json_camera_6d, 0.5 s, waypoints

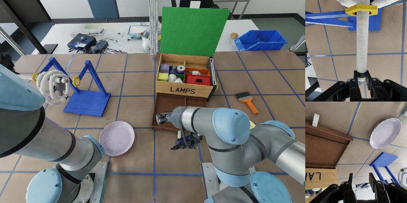R 43 55 565, -44 1 90, -89 17 -43, 38. L -665 -125 649, -9 21 97, -13 97 -22, 19. Camera 750, -2 -55 -83
{"right": {"position": [0.043, 0.055, 0.565], "rotation": [0.158, 0.985, 0.070, -0.885, 0.173, -0.432], "gripper": 0.038}, "left": {"position": [-0.665, -0.125, 0.649], "rotation": [0.987, 0.149, 0.061, -0.132, 0.966, -0.224], "gripper": 0.019}}

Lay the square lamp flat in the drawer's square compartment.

{"right": {"position": [0.043, 0.054, 0.565], "rotation": [0.155, 0.986, 0.068, -0.885, 0.169, -0.433], "gripper": 0.038}, "left": {"position": [-0.673, -0.128, 0.648], "rotation": [0.986, 0.153, 0.066, -0.135, 0.965, -0.225], "gripper": 0.000}}
